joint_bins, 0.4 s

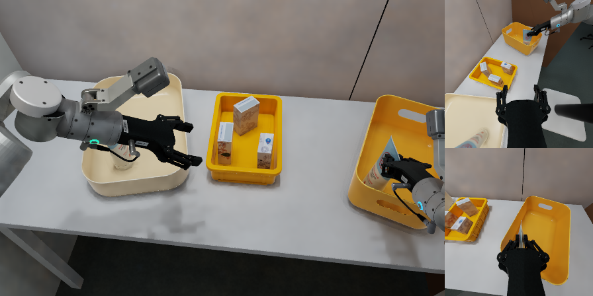R joints 23 60 -18 -105 80 43 -30, 575 -348 160, 84 3 -53, 3 -100 0, 14. L joints -77 45 63 -83 -52 42 -52, 525 61 256, 24 -79 -57, -96 -29 0, 72. Camera 138 -21 761, 60 4 -80, 5 -100 -1

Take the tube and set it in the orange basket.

126 127 126 129 125 125 130 0 128 128 128 128 128 128 128 255
